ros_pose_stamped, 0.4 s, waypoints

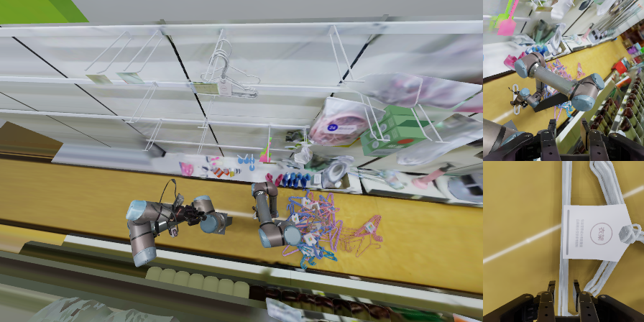R 146 -67 49, -17 9 -98, -44 -90 0, 27. L 53 253 1131, 0 -70 -71, -51 -61 61, 36. Camera 81 2 1898, 37 10 -92, 11 -99 -6
right_pose: {position: {x: 0.1456, y: -0.0674, z: 0.0489}, orientation: {x: -0.970, y: 0.224, z: 0.094, w: 0.022}}
right_gripper: {position: 0.0266}
left_pose: {position: {x: 0.0527, y: 0.2525, z: 1.1315}, orientation: {x: 0.891, y: -0.245, z: 0.102, w: 0.367}}
left_gripper: {position: 0.0364}

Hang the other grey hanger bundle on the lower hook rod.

right_pose: {position: {x: 0.1404, y: -0.0639, z: 0.0184}, orientation: {x: -0.970, y: 0.223, z: 0.094, w: 0.021}}
right_gripper: {position: 0.0265}
left_pose: {position: {x: 0.0528, y: 0.2524, z: 1.1315}, orientation: {x: 0.891, y: -0.245, z: 0.102, w: 0.368}}
left_gripper: {position: 0.0368}
